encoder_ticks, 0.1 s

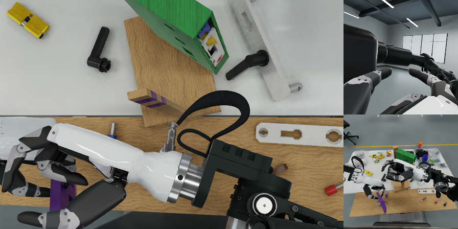R joints 45 -23 33 108 -22 13 6, 239 73 469, -62 69 37, 76 64 8, 26, tips -3 112 204, -4 159 210, -13 120 143, -34 125 144, -52 130 146. L joints -54 59 -18 -100 82 -37 -30, 220 139 239, -71 -38 -60, 55 -83 -12, 18, tips 11 116 205, 12 155 209, 20 119 144, 41 125 145, 59 131 146. Camera 317 -162 859, 6 22 -97, 12 -97 -21
2557,1783,2419,3272,1799,2195,2111,26,-3,112,204,-4,159,210,-13,120,143,-34,125,144,-52,130,146,1433,2720,1843,910,2982,1623,1710,18,11,116,205,12,155,209,20,119,144,41,125,145,59,131,146

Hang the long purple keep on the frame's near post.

2476,1766,2439,3273,1940,2192,2082,23,-3,112,204,-4,159,210,-13,120,143,-34,125,144,-52,130,146,1433,2720,1843,910,2982,1623,1710,0,11,116,205,12,155,209,20,119,144,41,125,145,59,131,146
